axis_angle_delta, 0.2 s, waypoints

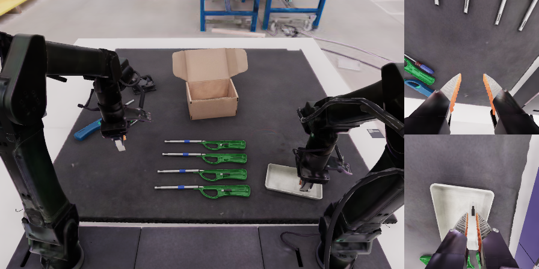R 204 -284 33, -1 0 -100, -99 16 1, 16. L 311 223 98, -1 0 -100, -98 -17 1, 40. Camera -220 -7 623, 73 0 -69, 0 -100 -1

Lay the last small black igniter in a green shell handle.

right position: -0.2 -0.3 -0.1; rotation: 0.29 0.42 0.86 0.5; gripper: 1.7
left position: 0.0 0.0 0.0; gripper: 4.0
